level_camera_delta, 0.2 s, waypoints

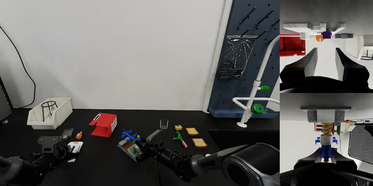R 2 442 475, -71 9 69, -70 0 -72, 20. L -351 483 473, -6 35 93, -100 -1 -6, 32. Camera 531, 0 39 92, 100 0 0

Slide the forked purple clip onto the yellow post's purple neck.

R500499501499500499480 L500510500501500499499
